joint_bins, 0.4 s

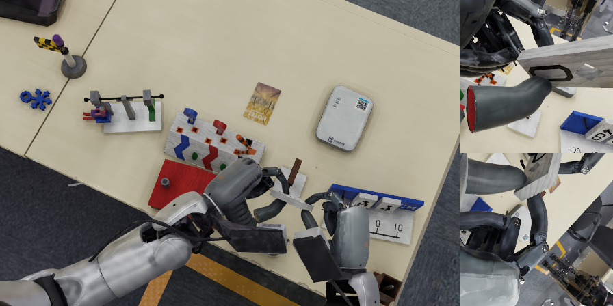R joints -8 -1 32 -97 33 -2 4, 375 -26 230, 3 87 -48, 82 26 51, 3, tips -22 156 33, -9 158 81, -19 121 31, -40 123 35, -59 115 34. L joints -7 -1 -35 -95 -36 5 15, 380 16 198, 28 -75 -60, -95 -11 -30, 9, tips 45 -121 79, 40 -140 115, 16 -111 61, -1 -116 67, -23 -112 66. Camera 140 -5 1228, 25 13 -96, 47 -88 0

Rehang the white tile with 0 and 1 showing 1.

128 128 128 128 128 128 127 64 118 126 128 128 129 128 128 128 128 128 128 128 128 128 128 128 128 128 128 128 129 128 0 128 128 128 128 128 128 128 128 128 128 128 128 128 128 128
